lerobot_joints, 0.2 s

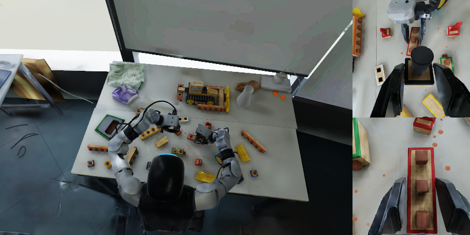R joints -51 -48 33 21 19 26 68, 350 -117 40, 22 67 -71, 95 -32 -1, 31. L joints -87 47 -51 7 -34 36 -67, 332 -10 185, 7 -70 -71, -96 14 -23, 31. Camera -153 -39 1107, 51 3 -86, 7 -100 0
{"right_j1.pos": -50.6, "right_j2.pos": -47.9, "right_j3.pos": 33.3, "right_j4.pos": 21.2, "right_j5.pos": 18.7, "right_j6.pos": 26.0, "right_j7.pos": 67.9, "right_grip.pos": 38, "left_j1.pos": -86.7, "left_j2.pos": 47.1, "left_j3.pos": -51.1, "left_j4.pos": 6.8, "left_j5.pos": -34.4, "left_j6.pos": 36.5, "left_j7.pos": -66.5, "left_grip.pos": 37}

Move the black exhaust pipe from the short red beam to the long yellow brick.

{"right_j1.pos": -51.2, "right_j2.pos": -47.3, "right_j3.pos": 34.1, "right_j4.pos": 22.8, "right_j5.pos": 18.1, "right_j6.pos": 25.8, "right_j7.pos": 68.4, "right_grip.pos": 0, "left_j1.pos": -86.7, "left_j2.pos": 47.1, "left_j3.pos": -51.1, "left_j4.pos": 6.8, "left_j5.pos": -34.4, "left_j6.pos": 36.5, "left_j7.pos": -66.5, "left_grip.pos": 0}
